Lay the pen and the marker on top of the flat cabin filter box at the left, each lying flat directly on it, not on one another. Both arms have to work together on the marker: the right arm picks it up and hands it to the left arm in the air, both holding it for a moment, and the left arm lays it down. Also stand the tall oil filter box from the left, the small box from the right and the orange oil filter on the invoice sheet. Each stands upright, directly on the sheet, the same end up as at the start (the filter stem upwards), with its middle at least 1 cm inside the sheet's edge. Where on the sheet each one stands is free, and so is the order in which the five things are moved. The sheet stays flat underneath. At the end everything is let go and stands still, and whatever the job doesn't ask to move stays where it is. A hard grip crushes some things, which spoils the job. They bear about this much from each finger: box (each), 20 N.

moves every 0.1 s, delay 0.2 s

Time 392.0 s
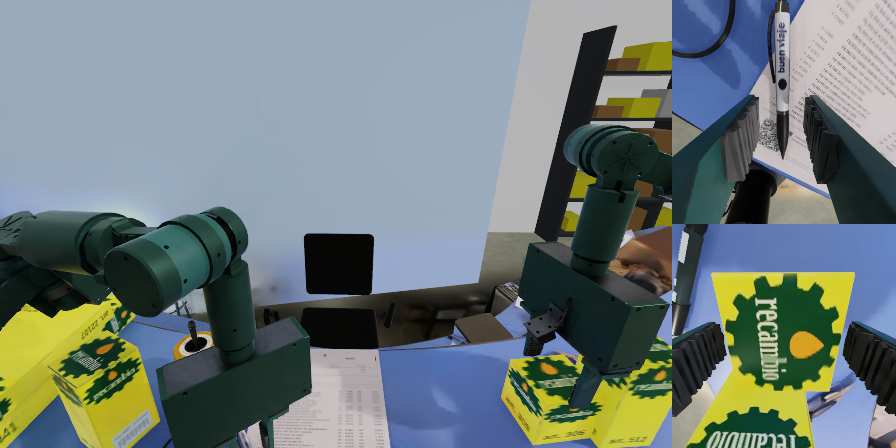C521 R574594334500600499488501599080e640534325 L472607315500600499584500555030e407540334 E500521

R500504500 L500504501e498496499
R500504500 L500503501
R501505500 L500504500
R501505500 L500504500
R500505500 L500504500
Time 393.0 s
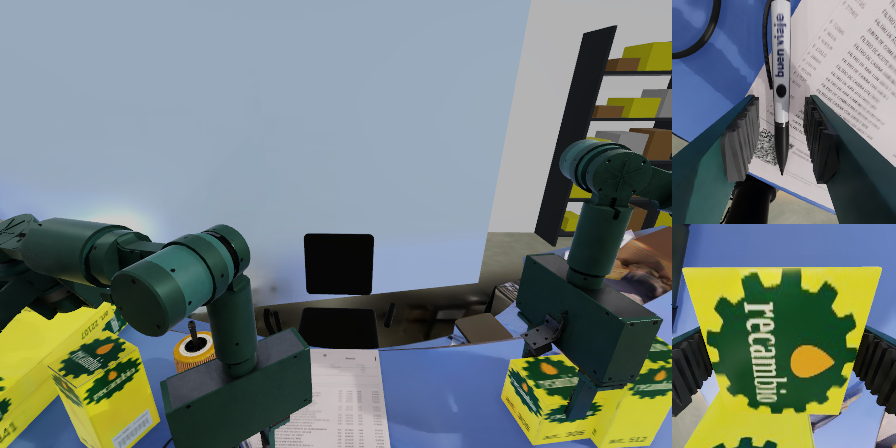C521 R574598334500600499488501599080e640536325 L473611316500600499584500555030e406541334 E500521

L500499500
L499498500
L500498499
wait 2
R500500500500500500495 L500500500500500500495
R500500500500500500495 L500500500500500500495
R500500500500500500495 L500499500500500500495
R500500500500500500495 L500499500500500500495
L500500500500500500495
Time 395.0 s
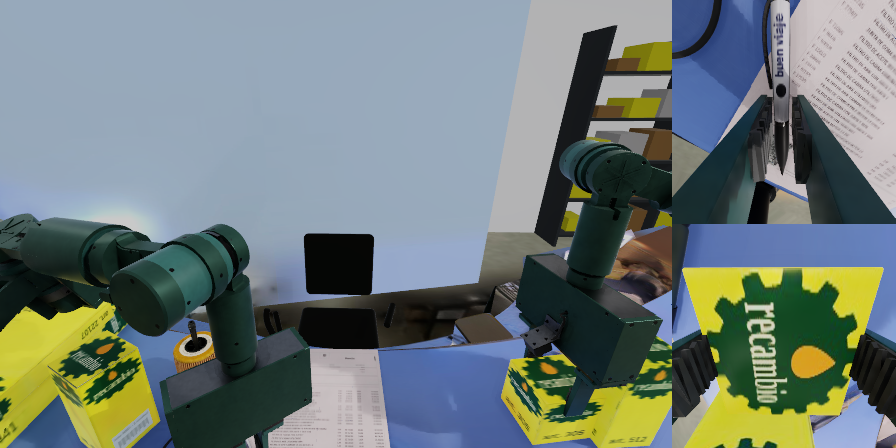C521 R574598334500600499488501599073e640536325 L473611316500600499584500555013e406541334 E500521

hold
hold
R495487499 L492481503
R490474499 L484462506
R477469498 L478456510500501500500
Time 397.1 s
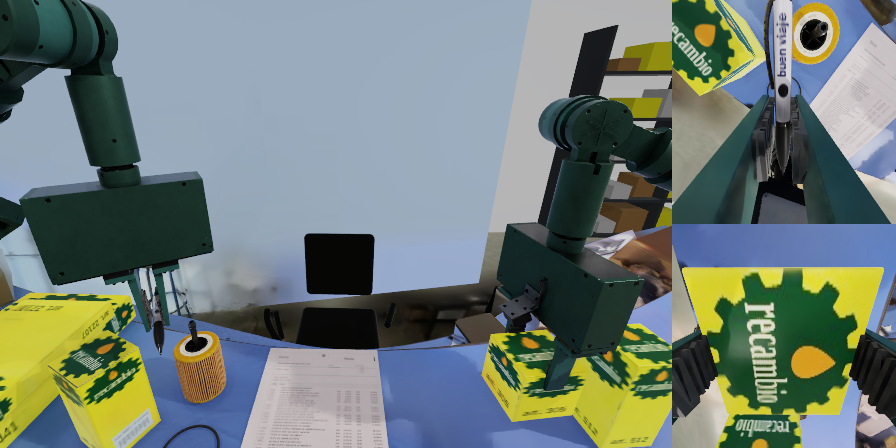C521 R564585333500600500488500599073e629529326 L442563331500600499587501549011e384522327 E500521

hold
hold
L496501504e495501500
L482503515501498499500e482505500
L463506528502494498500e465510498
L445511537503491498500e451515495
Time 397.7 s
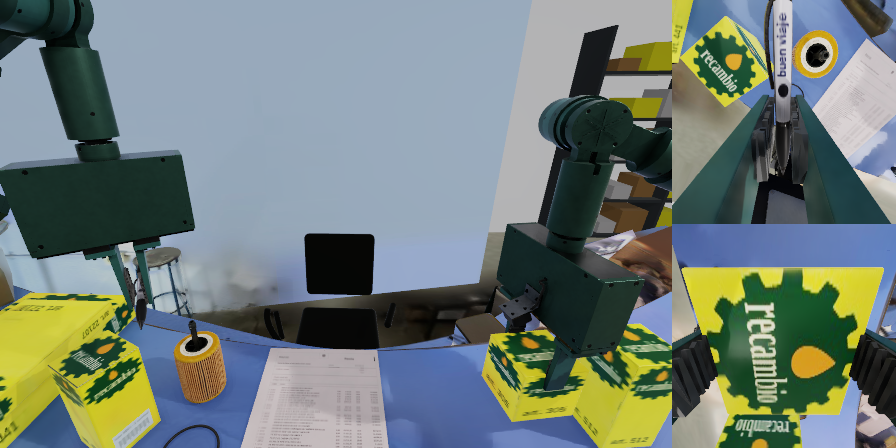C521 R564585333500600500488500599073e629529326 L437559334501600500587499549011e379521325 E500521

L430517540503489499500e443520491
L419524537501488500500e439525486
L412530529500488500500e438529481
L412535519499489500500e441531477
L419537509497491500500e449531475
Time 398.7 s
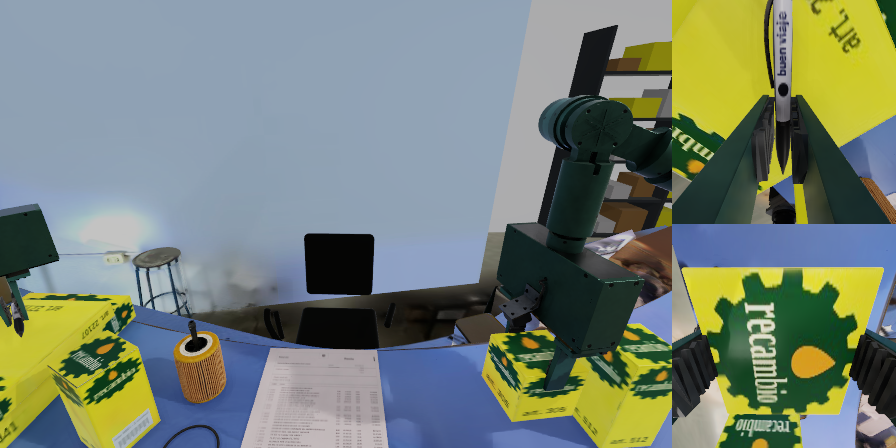C521 R564585333500600500488500599073e629529326 L366586355500600499568500574011e331544310 E500521

hold
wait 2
R493499501e494499501
R474500501499502500500e476496504
R451502501498505500500e454493506
R432505499498506500500e436491504
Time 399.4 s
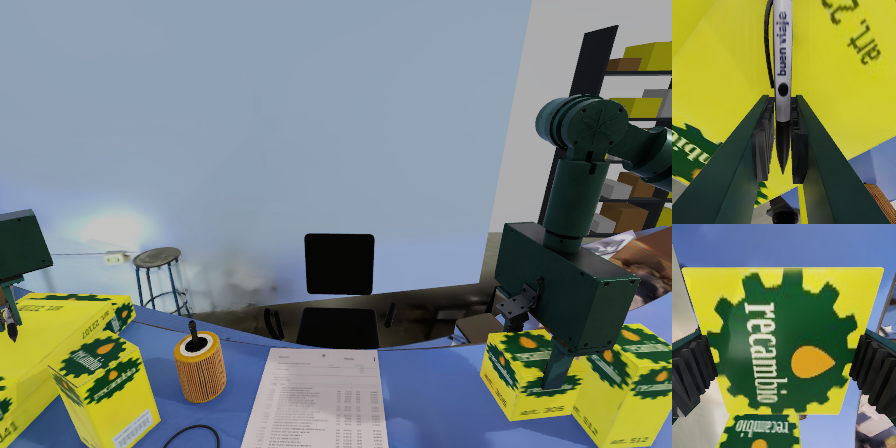C521 R560585334500600499490501600073e622528327 L366586355500600499568500573011e330545309 E500521

R420509495498507500500e424492499
R416512490500508499500e419494492
R420514486501509499500e421497485
R429514484502507500500e431499481
R445512486502505500500e447501481
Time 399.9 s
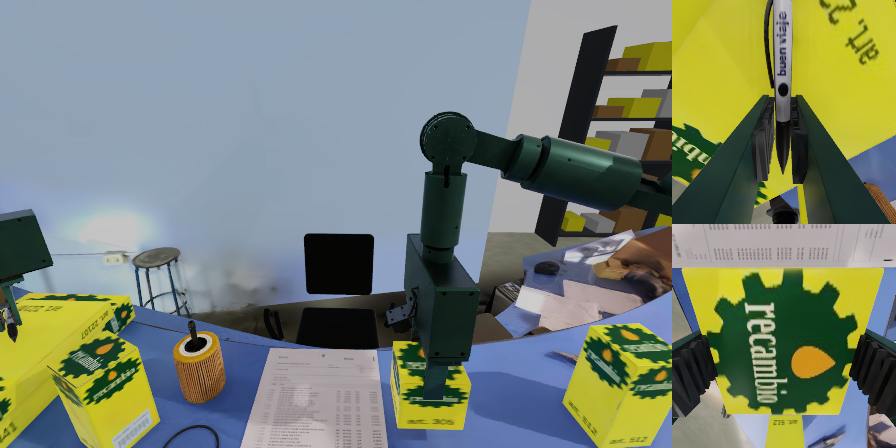C521 R520591331501600497506503600073e590525326 L366586355500600499568500573011e330545309 E500521

R467508490502503499500e467501487
R488503496e487501494
R498500499
hold
hold
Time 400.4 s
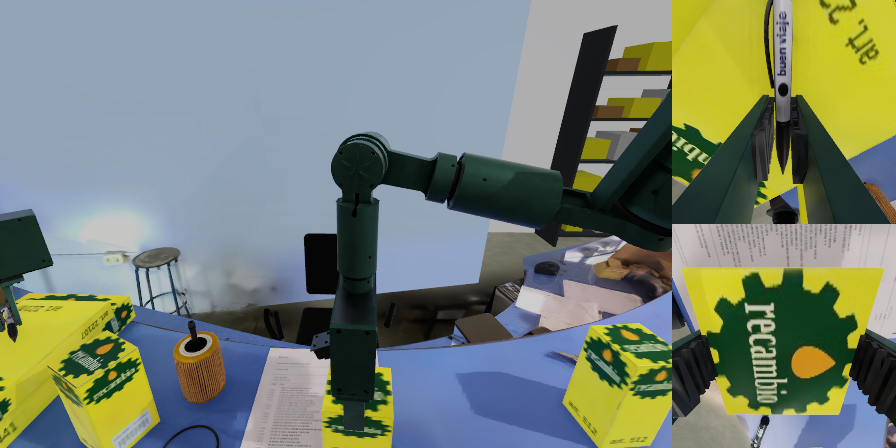C521 R505594327501600499511501599073e572525320 L366586355500600499568500573011e330545309 E500521

hold
R500502500 L500502500
R500504500 L500504500
R500505500 L500505500
R500505501 L500505500
R500504501 L499504500
R500504500500500501500 L499504500
R500505500 L500505500
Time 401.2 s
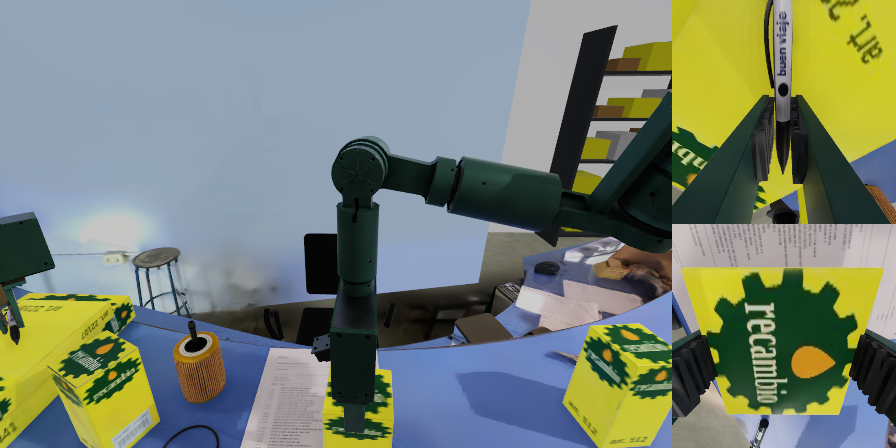C521 R505596327501600499511501599073e572526321 L366588355501600500568500573011e330546309 E500521

R500504501 L500504500
R500502500 L500502500
hold
hold
hold
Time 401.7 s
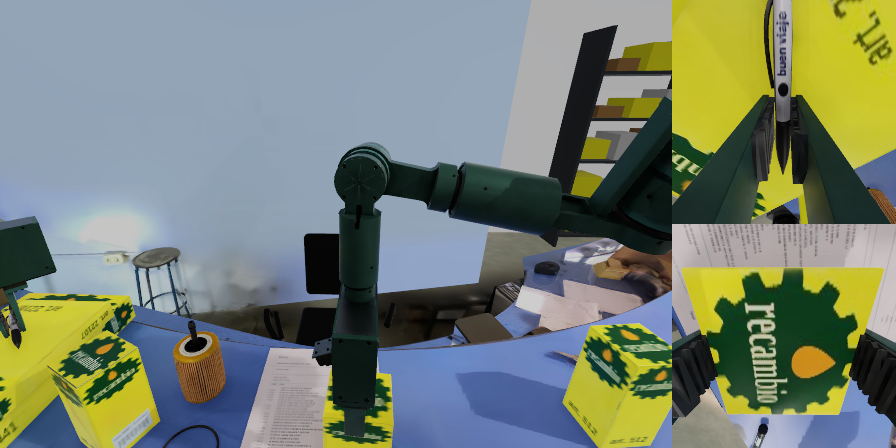C521 R505597327500600499511501599073e573527321 L366589355501600500568500573011e329547309 E500521

R500500500500500500507 L500500500500500500540
R500499500500501500507 L500499500500500500540
L500499500500500500540
R500499500 L500499500500500500540
R502483499 L504480499501502500538
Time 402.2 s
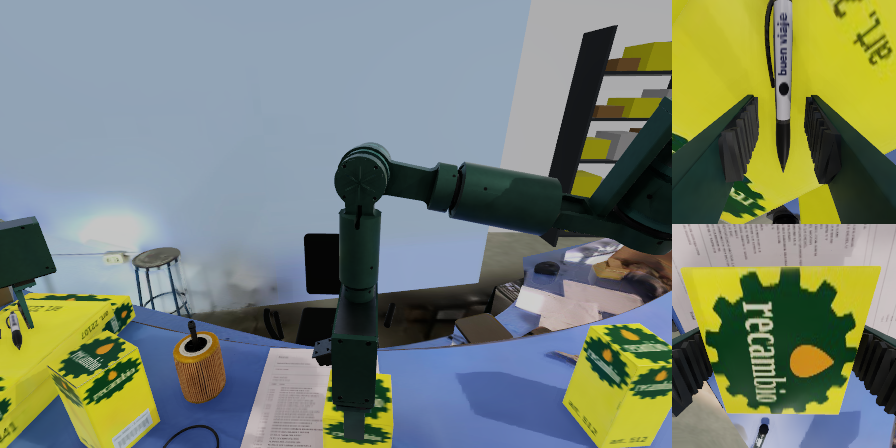C521 R505597327500600499512501599079e573526321 L366589355501600500568500573043e330545309 E500521

R505466498500502501500 L508460498502504501527
R514463494500506501500 L519459497503510502515
R523468490500510502500 L528466494504516502500
R528470488501511502500 L532470493505518502500
R530471488501512502500 L533470493506518503500
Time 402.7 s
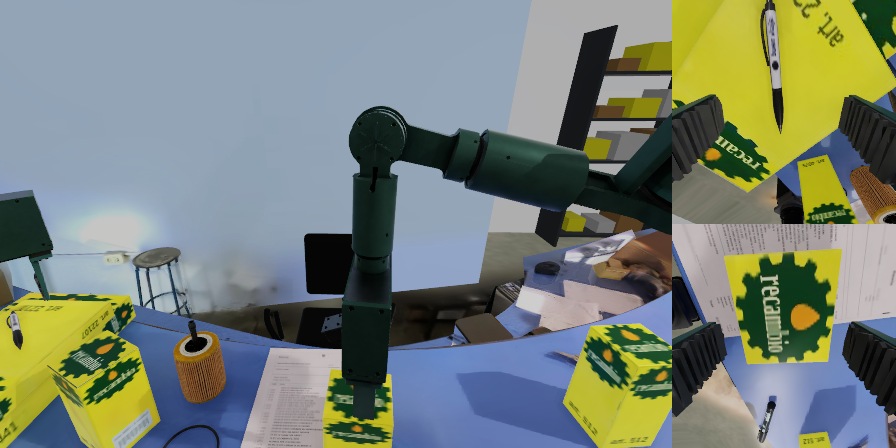C521 R509586326499600499518501598079e577520319 L372576354499600502575499566080e334539311 E500521

R531472487501512502500 L533470493506518503500
R531472487501513503500 L533470493505518503500
R518483493501507502500 L519483496503510502500
R505494499 L505495499
hold
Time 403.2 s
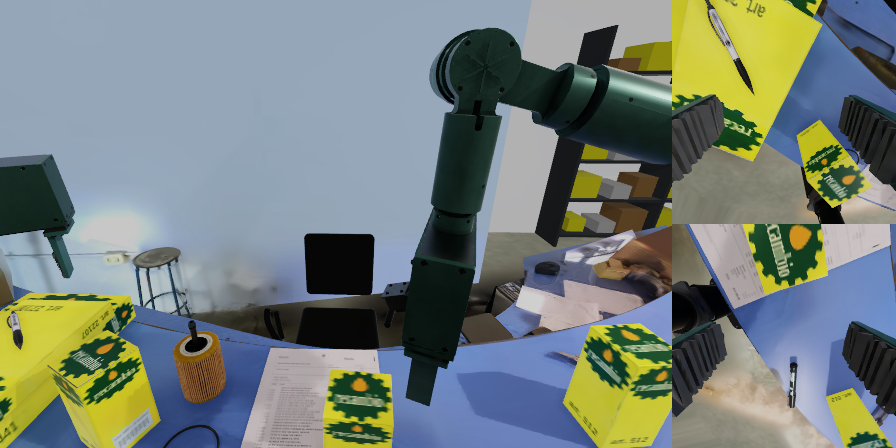C521 R524572319495600501539501592079e594511318 L388562351497599513592498539080e343528314 E500521

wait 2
R503501500e503500501
R512504500e512501503
R524508500e525502505
R534512500501501500500e536504506
R542516497e544506505
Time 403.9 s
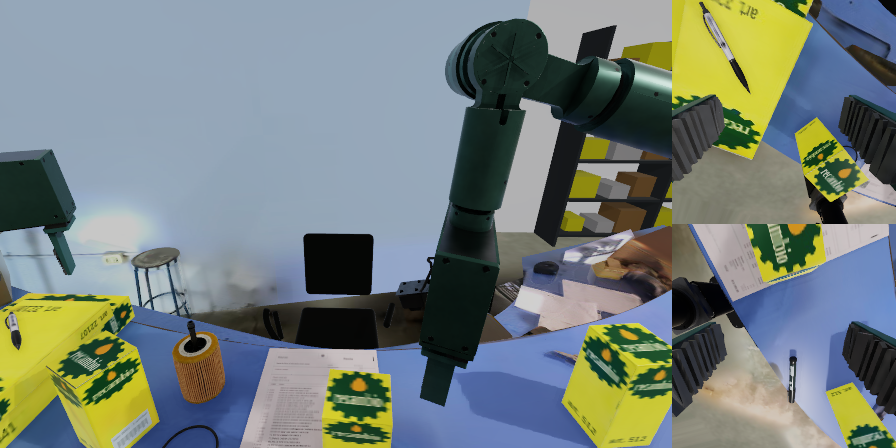C521 R530573319495600502538500592079e602510318 L389561350497599513593498537080e344527314 E500521

R548520493e550508503
R552524489e554511501
R553526485e554513498
R550526482e551513494
R546524480e546513492
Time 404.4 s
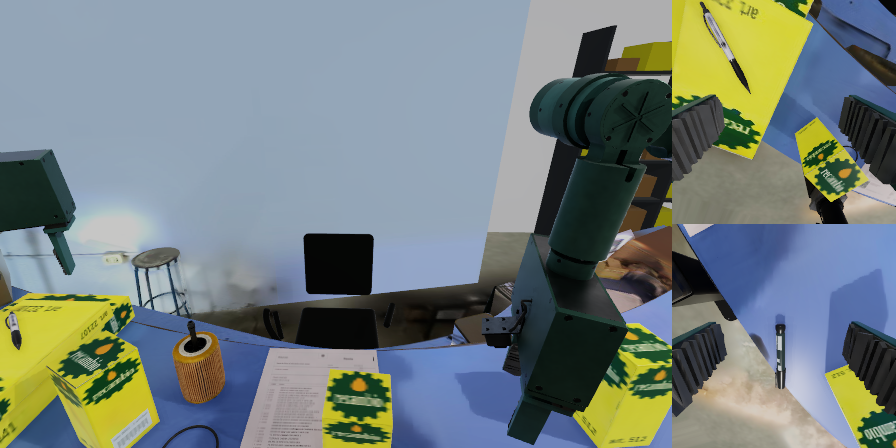C521 R555584314495600503539499592079e625515319 L389561350497599513593498537080e344527314 E500521

R539521480e538513492
R529517483499500500500e529510493
R516510490e517506495
R506504497e507502498
hold
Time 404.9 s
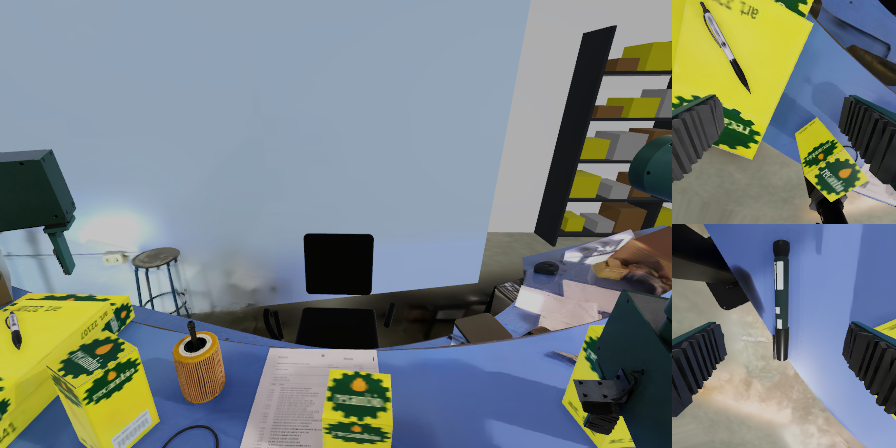C521 R572594305495600503539499592079e643520316 L389561350497599513593498537080e344527314 E500521

hold
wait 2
L512501502501501500500e507497503
L544504507502504501500e526489512
L580512508504509503500e550482521
L603522501504513503500e567482524
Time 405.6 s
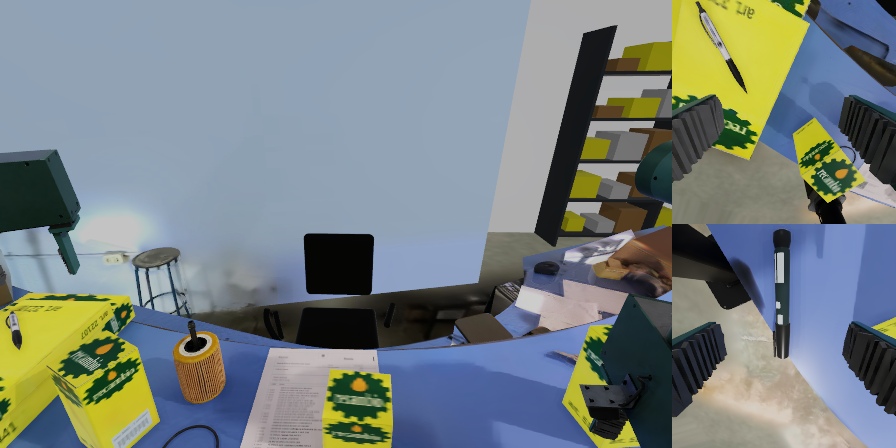C521 R573595305495600503539499592079e644520315 L393561351497599515593498537080e348526315 E500521

L607531490503514502500e572487521
L592533482501512501500e564493516
L558523483500508501500e543497509
L522510492500503501500e518499503
L504502499
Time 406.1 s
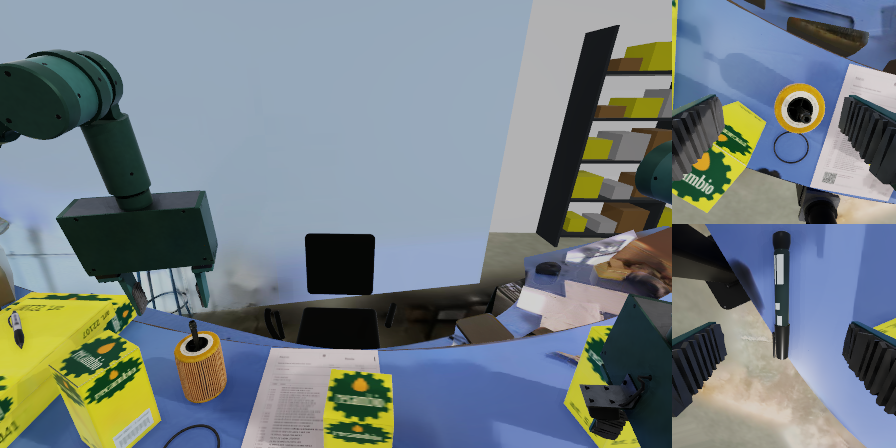C521 R573595305495600503539499592079e644520315 L443575347497598520599499516080e377519324 E500521

hold
hold
hold
R500503499500500500460 L500505500
R500506499500500500460 L500509500
R500507499500500500465 L501509500
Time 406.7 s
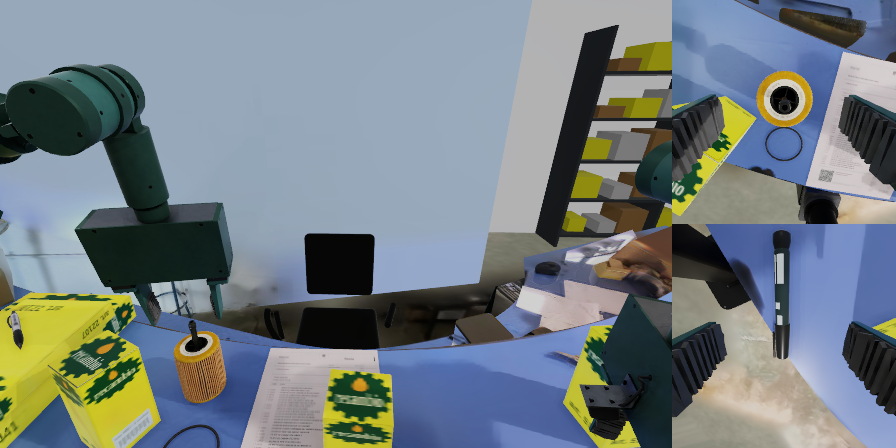C521 R573595304495600502539500592071e644521315 L444576347497598520599500516080e381520325 E500521

R501506500500500500477 L500508501
R501506500500500500488 L500508501
R500506500 L500507501
R500505499e502495496 L500506500
R500504499e502494495 L500506500
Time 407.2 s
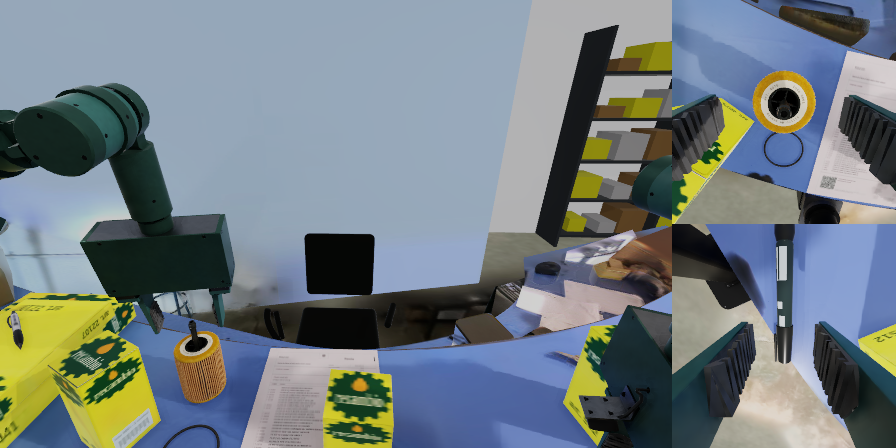C521 R573598304495600502539500592038e644521316 L444580347497598520599500516080e380521326 E500521

R500503500 L500505500
R501503500 L500505500
R501503500 L500505501
R500504500 L500505501
R500504500 L500504500
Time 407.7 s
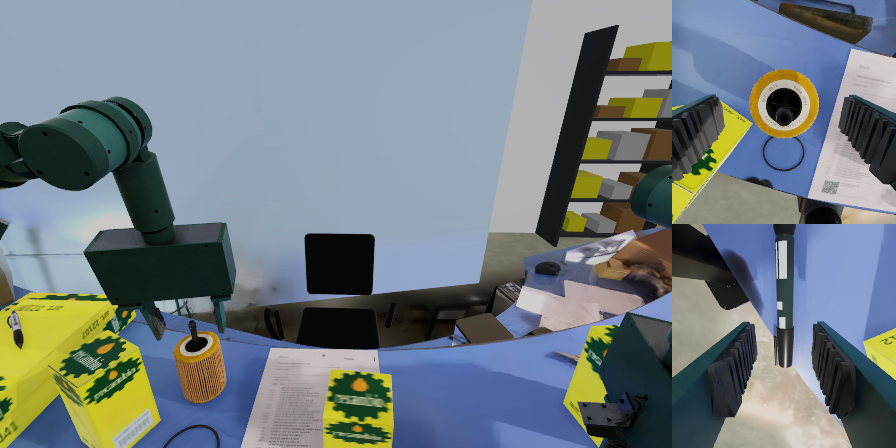C521 R573600304495600502539500592037e644520315 L444583347497598520599500516080e380523327 E500521

R500503500e502494495 L501504500
R500503500e502493494 L501505500
R501503500 L500505500
R501503499 L500505501
R500503499 L500504501
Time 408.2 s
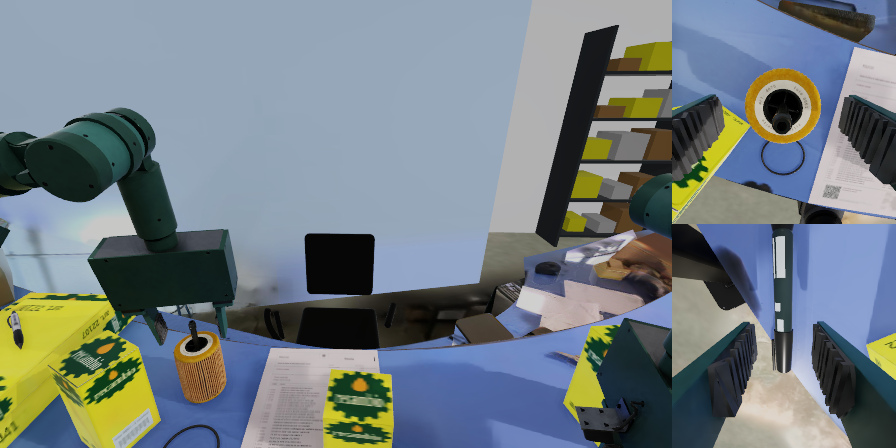C521 R573602304495600502539500592037e644519314 L444585347497598520599500516080e380524328 E500521

R500502500 L500503500
hold
Re501496497
Re501496497
hold
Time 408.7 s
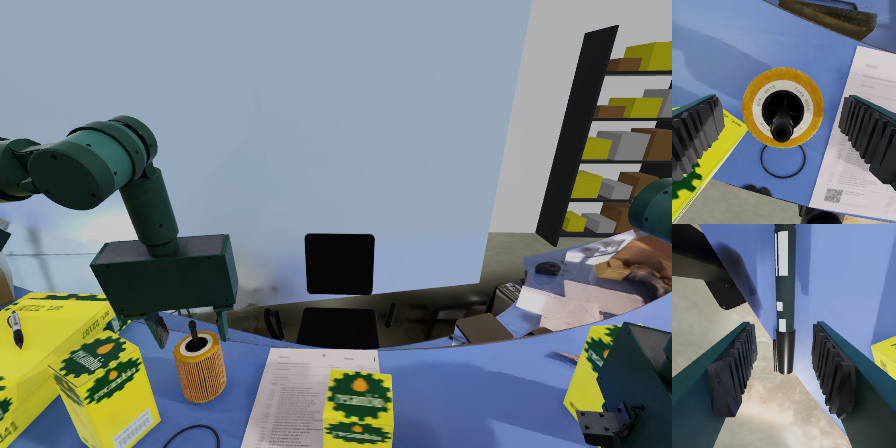C521 R573603304495600502539500592037e644519314 L444587347497598520599500516080e379525328 E500521

hold
hold
R498501501 L500501500499501500500
R497503501 L500502499
R498502501
R499502500 L500502500
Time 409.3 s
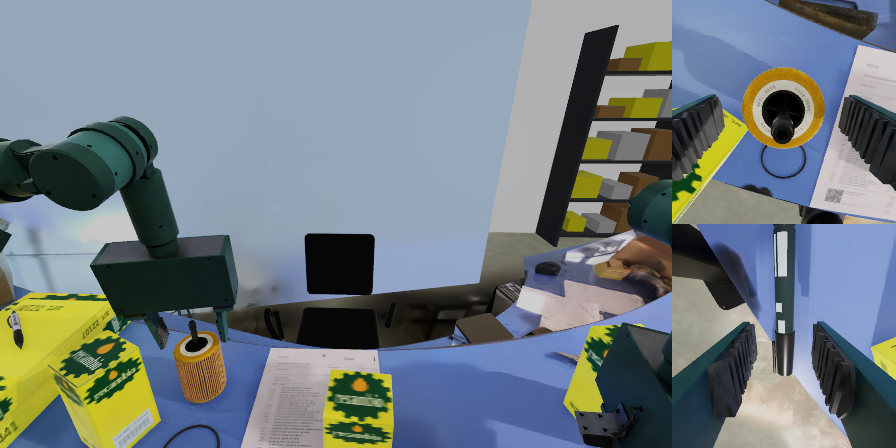C521 R573604304495600502539500592037e644519314 L444587347497598520599500516080e379525328 E500521

R500503500 L500504500
R500504500 L500505500
R500504500e501495496 L500505500
R500504500e501493495 L500505500
R500503501 L500505500
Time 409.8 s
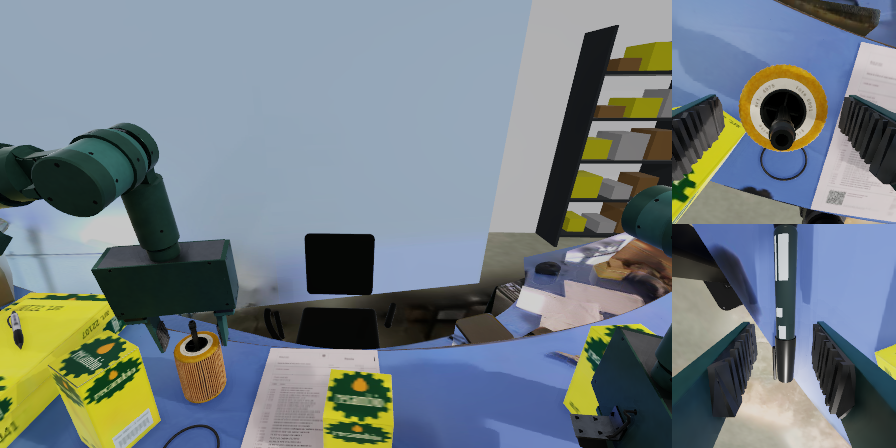C521 R572606304495600502539500592037e643519314 L444589347497598520599500515080e379526329 E500521

R500503500 L500505500
R500504500 L500504500
R500504500 L500504500
R500504500 L500505500
R500504500e500495496 L500505500
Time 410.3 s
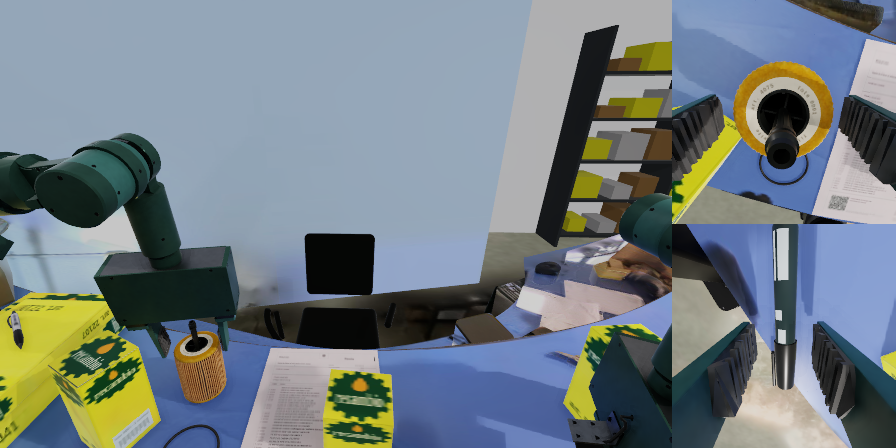C521 R572607304495600502539500592037e643518314 L444591347497598520599500515080e379527329 E500521

R500504500e500494495 L500504500
R500503500 L500505500
R500503500 L500505500
R500503500 L500505500
R500504500 L500504500
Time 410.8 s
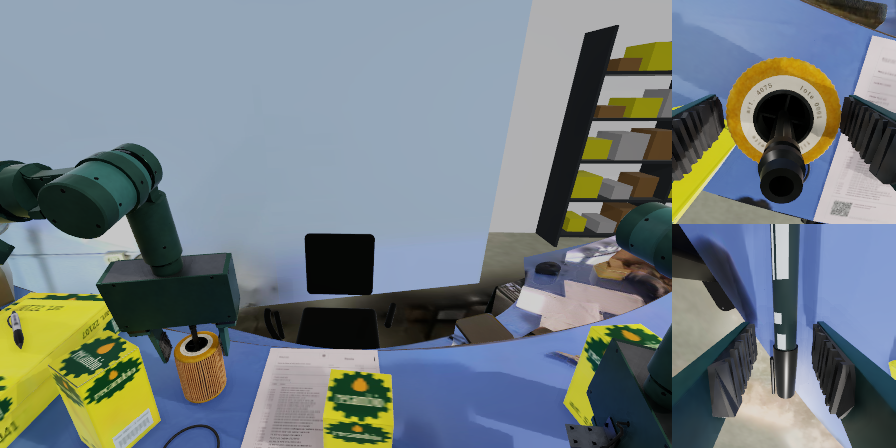C521 R572609304495600502539500592037e642517314 L444594347497598520599500515080e379529330 E500521

R500504500 L500504500
R500502500e500494495 L501503500
Re501493495 L500501500
hold
hold
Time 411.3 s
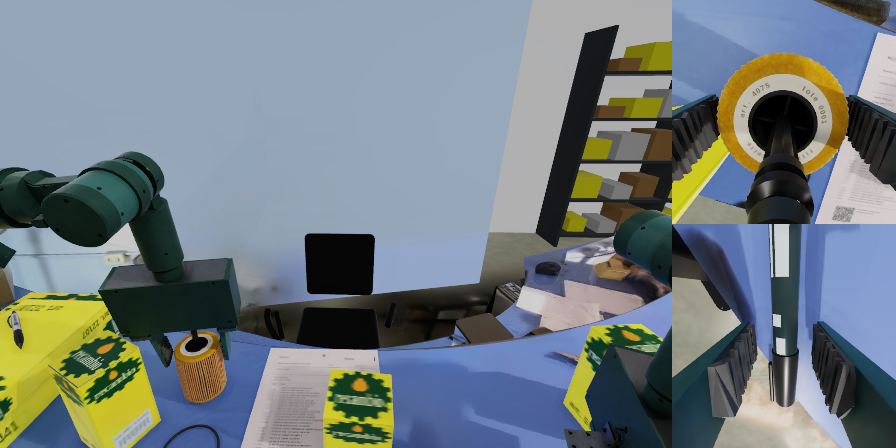C521 R572611304495600502539500592037e642516313 L444596347497598520599500515080e378530330 E500521

hold
R501500500499500501495 L500500500500500499495
R500500500499500501495 L500500501500500499495
R500500500500500500490 L500500501500500500490
R500500500500500500490 L501500500500500500490
R500500500500500500490 L500500500500500500491
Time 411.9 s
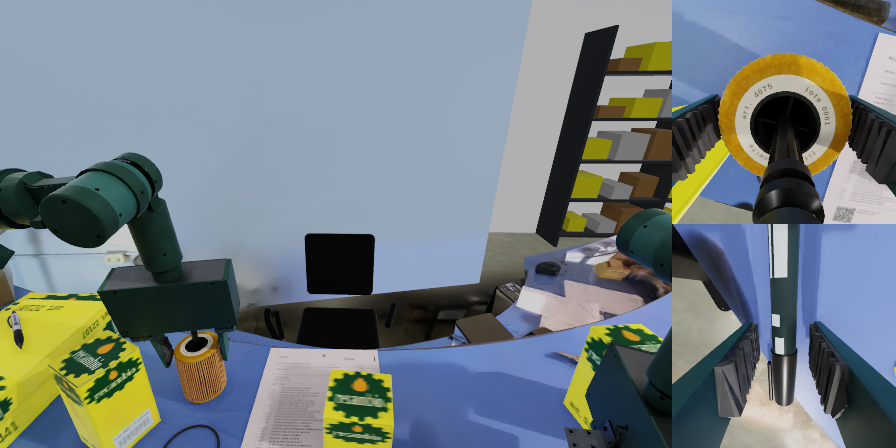C521 R572611304495600502539500592031e642516313 L444596347497598519599500515075e378530330 E500521

R500500500500500500490 L500500500500500500495
R500500500500500500490
R500500500500500500491
R500500500500500500495
R500500500500500500495
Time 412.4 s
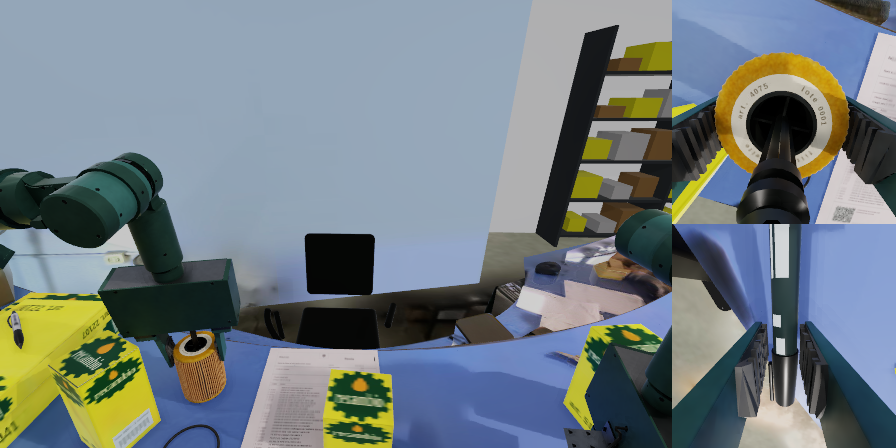C521 R572611304495600502539500592021e641516313 L444596347498598520599499515067e378529330 E500521

R480487503501502502495 L505487501
R460475507503505504505 L510474501
R452470508503505505500 L522469502
R453470507503505505500 L532470504
R473483504502503503500 L521483502
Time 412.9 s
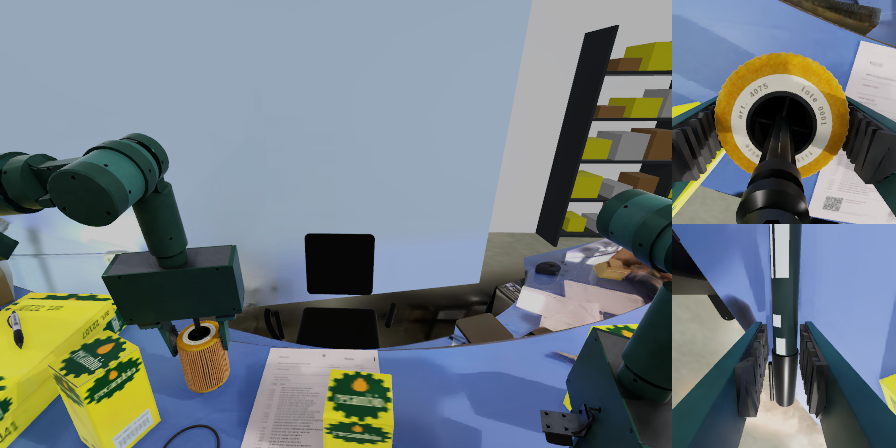C521 R562604306491600504543500590021e636512313 L447590348497598519599500516067e381527329 E500521

R493496500 L505495500
hold
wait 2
L507502501500499500500e507501501
L523507504500495500500e526503502
L541514506499491500500e546506501
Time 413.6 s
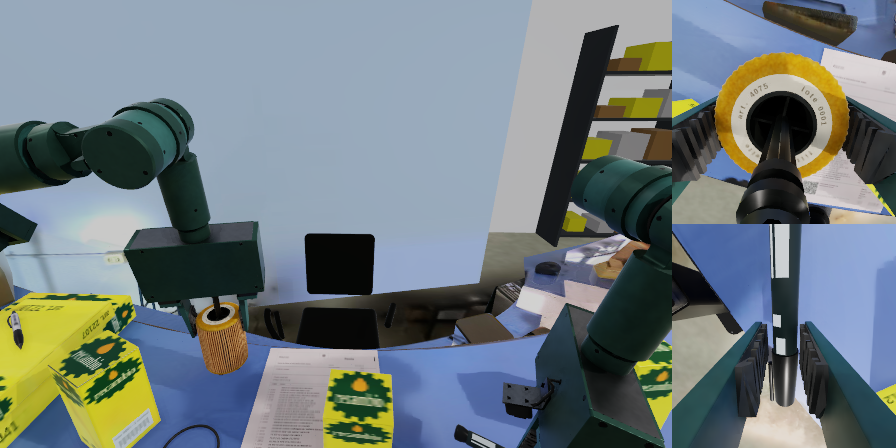C521 R552598308487599507546500589021e628508313 L455583349497598520599499516067e391522328 E500521

L549519505500489501500e556509499
L545519502500490501500e553511497
L531514500500494501500e535509497
L513506500e514504498
L502501500
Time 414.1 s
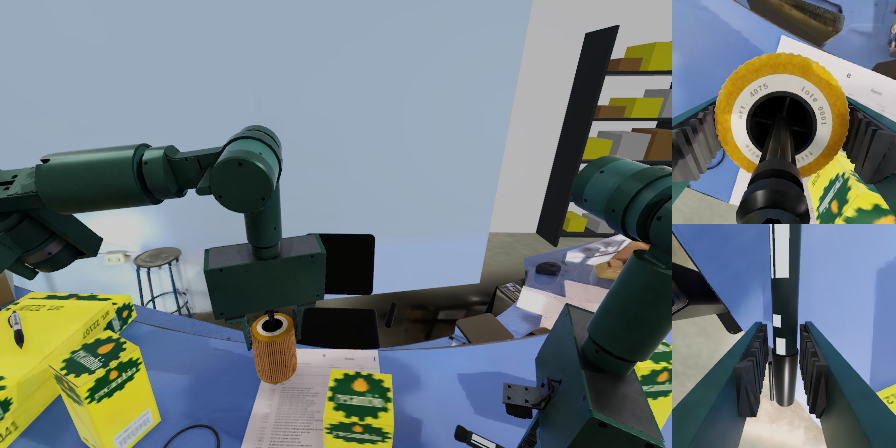C521 R552598308487599507546500589021e628508313 L475591351494598518595500531067e411526327 E500521

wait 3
L500502500
L500504500
L500504501
L500504501
L500505500
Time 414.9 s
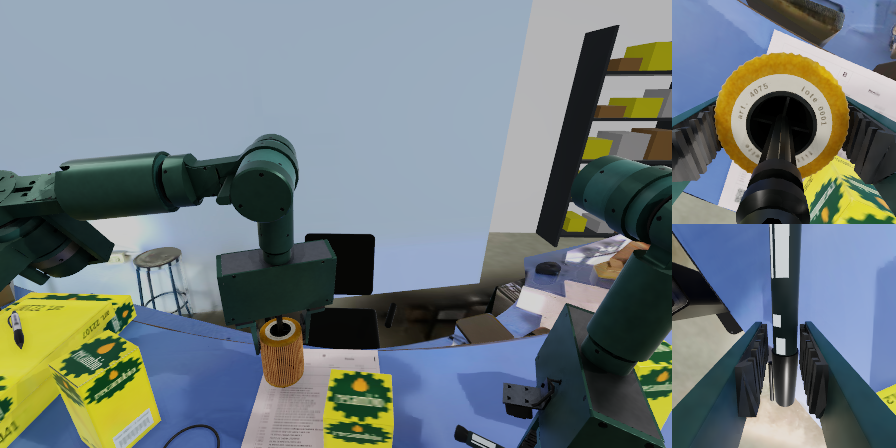C521 R552598308487599507546500589021e628508313 L476592351493598518595500532067e414527327 E500521

L501505500
L501505500
L500504500
hold
hold
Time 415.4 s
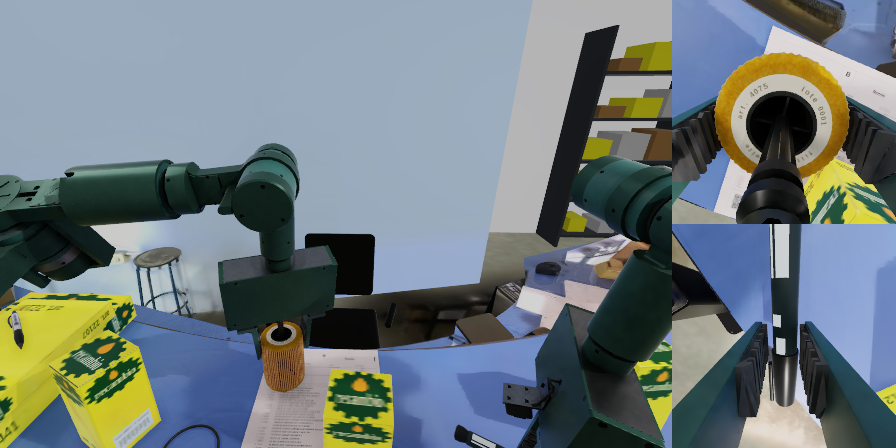C521 R552598308487599507546500589021e628508313 L477595351493598518595500532067e414528328 E500521

hold
hold
L500500500501500499514
L500500500501500499514
L500499500500500500507
hold
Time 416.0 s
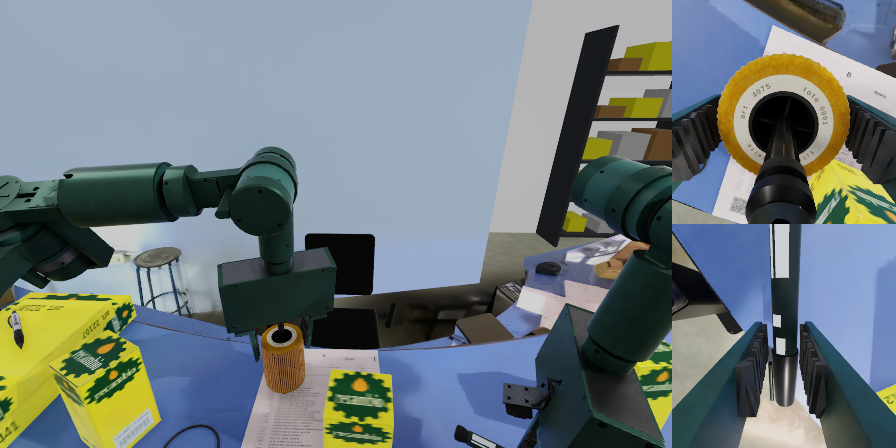C521 R552598308487599507546500589021e628508313 L476595351494598519595500533081e414528328 E500521

hold
hold
R483489503501502501500 L502482497499498499500
R467479506502505503500 L503464494498496498500
R460476506503505504500 L508462487495493496500
R460476506503504504500 L511467481493489495500
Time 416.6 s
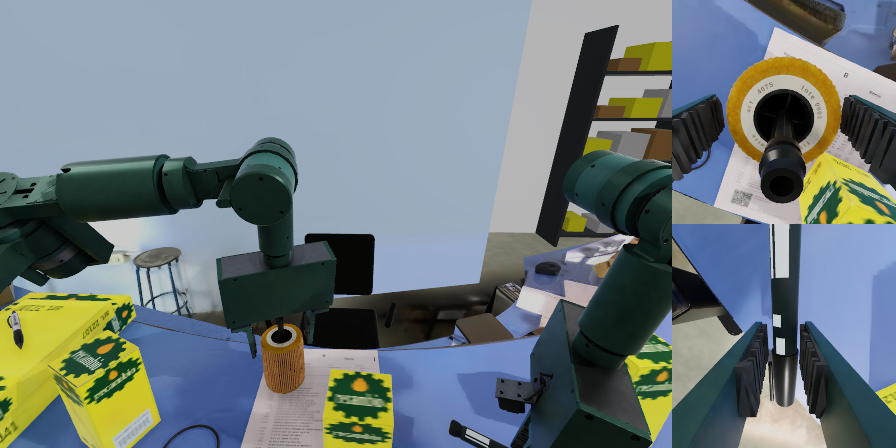C521 R546594309486599509550500587021e623506313 L477588350494598517593499536081e415526326 E500521

R460476506503504504500 L512469478492487495500
R461476506503505504500 L513470477492488495500
R461476506502505503500 L514470477492488494500
R460476506502505503500 L513470477493487494500
R460476505503505504500 L513470477493487495500
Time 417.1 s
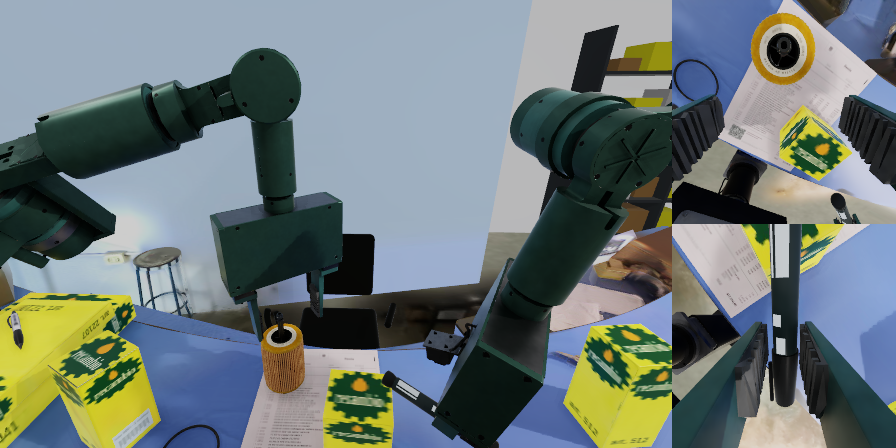C521 R527583313480597515557499582021e610501310 L483573340501600504584497554081e419519321 E500521

R461476505503505504500 L513470477492488495500
R461476506503505504500 L513470477492488494500
R460476506503505503500 L513470477492487494500
R477486502501502502500 L507482487495493497500
R494497499 L502495497
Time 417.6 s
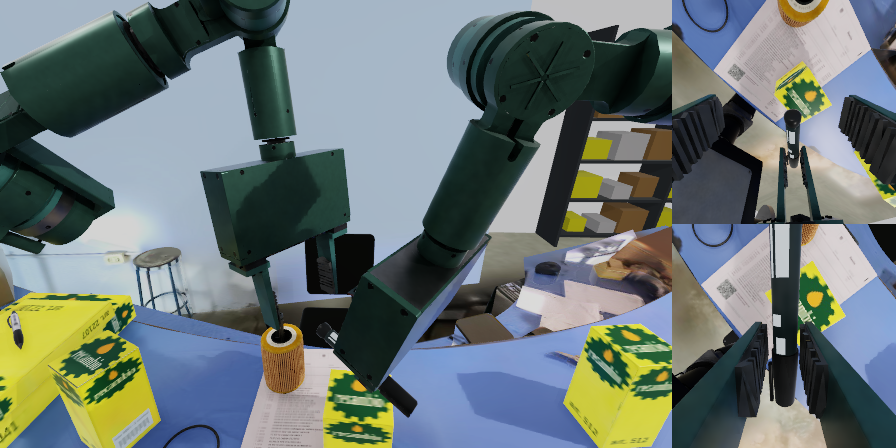C521 R504568316475594522566500575021e594498305 L490556327513599490566499575081e423513315 E500521

hold
hold
hold
L500501499500500500495
L501503499500500500495
L501505499500500500490
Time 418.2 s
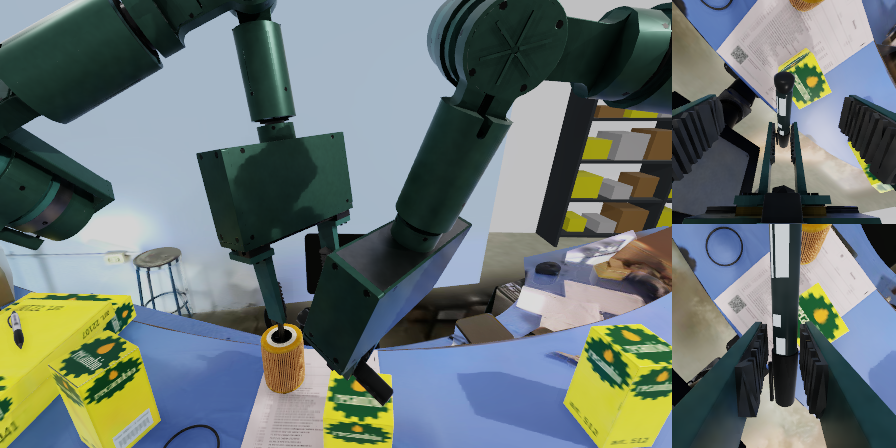C521 R502567316474594522566500575021e590498304 L491554326514598488565500576080e424512313 E500521

L501505500500500500490
L501504500500500500490
L501504499500500500490
L501505499500500500490
L501505500500500500490
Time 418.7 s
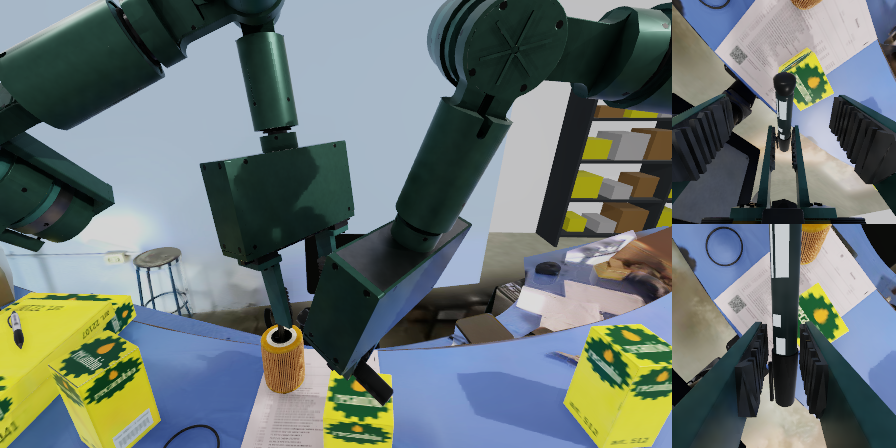C521 R502567316474594522566500576021e590498304 L491556326514598488566500575065e423513314 E500521

L501504500500500500490
L501504500500500500490
L501504500500500500490
L501505499500500500490
L501505499500500500490
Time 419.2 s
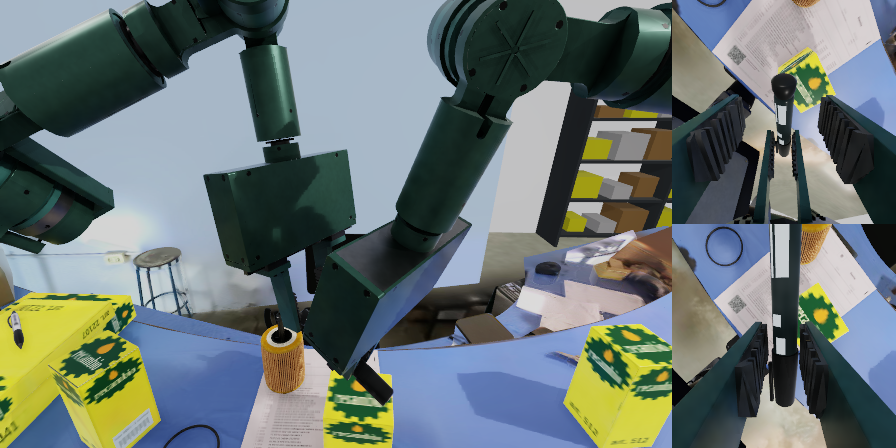C521 R502567316474594522566500576021e590498304 L492559325514598488566500575047e423514315 E500521

L501504500500500500490
L501504500500500500492
L501505499500500500495
L501505499
L500504500
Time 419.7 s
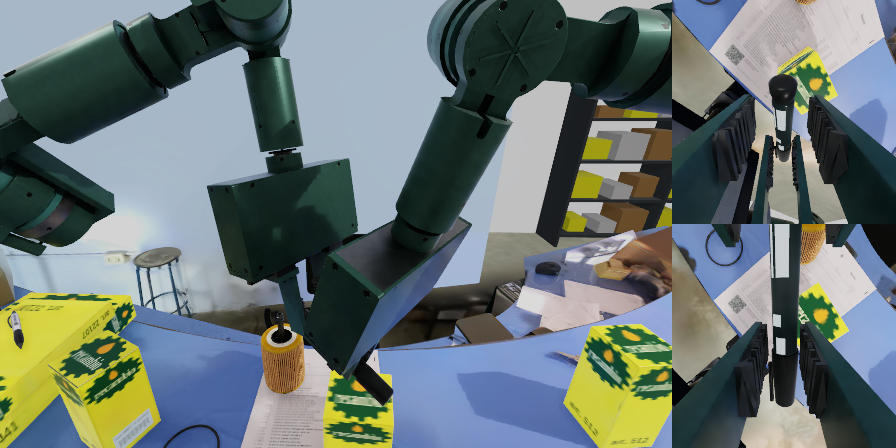C521 R502567316474594522566500576021e590498304 L492562325514598488566500575035e422514316 E500521

L501504500
L501504500
L501504499e497498500
L500503500
L500501500
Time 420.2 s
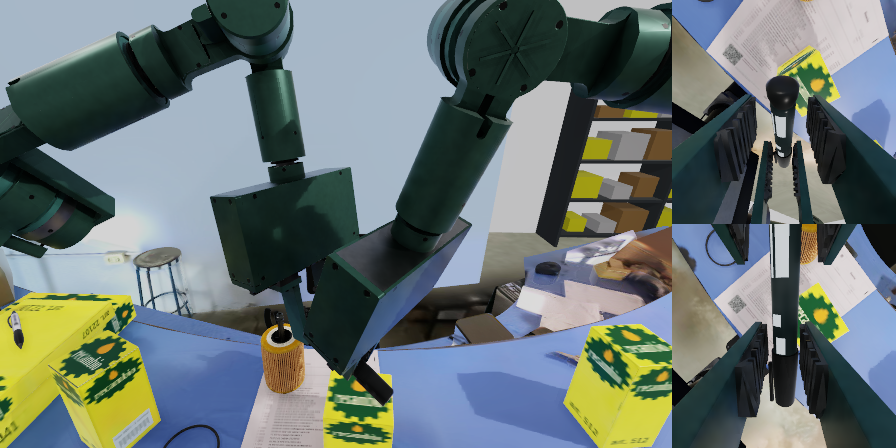C521 R502567316474594522566500576021e590498304 L493564325514598488566500575034e421515317 E500521

hold
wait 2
L500500500500500500495
L500500500500500500495
L500500500500500500490
L500500500500500500490
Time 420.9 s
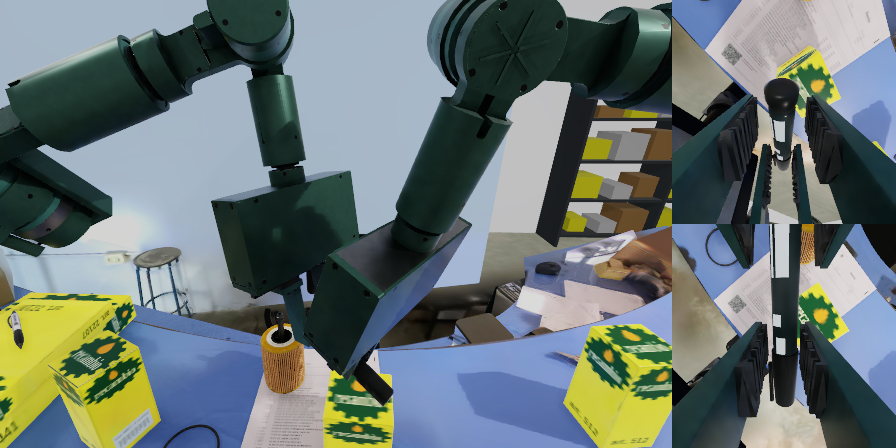C521 R502567316474594522566500576021e590498304 L493565325514598488566500575031e421515317 E500521

L500499500500500500490
L500500500500500500490
L500500500500500500492
L500499500500500500495
L500500500500500500495
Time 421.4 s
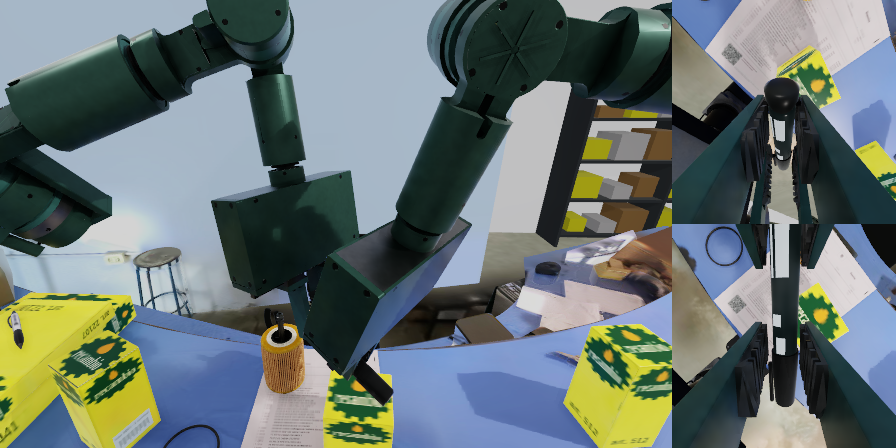C521 R502567316474594522566500576021e590498304 L493564325514598488566500575018e421515317 E500521

L500500500500500500495
L500500500500500500505
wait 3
R500499500500500500540 L500499500
R500499500500500500540
R500499500500500500540
R500499500500500500539 L500499500
R510485492500500500528 L485488508
